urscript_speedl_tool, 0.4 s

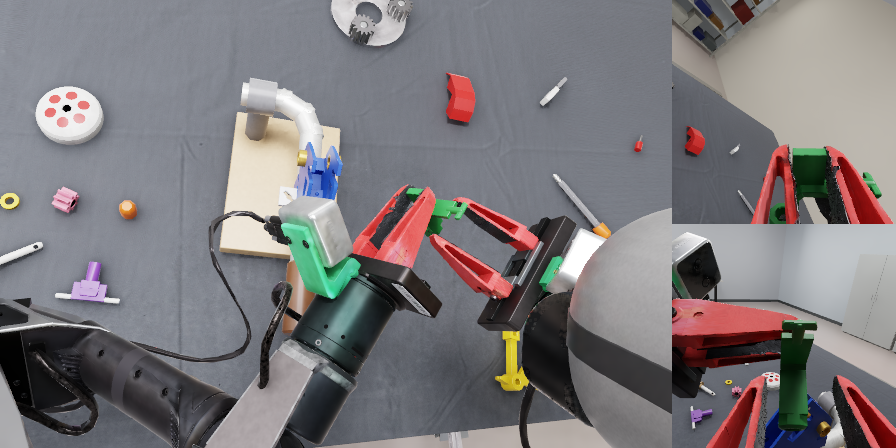R 195 375 141, -85 -6 53, 53 -13 84, 33. L 153 359 153, 51 -10 85, 45 -81 -37, 16. Camera 700, 22 92 33, 97 -24 0

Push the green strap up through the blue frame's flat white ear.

speedl(in_tool([0.000, 0.000, -0.014, 0.00, 0.00, 0.00]), a=5) # right
rq_move(160) # right
speedl(in_tool([0.000, 0.000, 0.000, 0.00, 0.00, 0.00]), a=5) # left
rq_move(255) # left
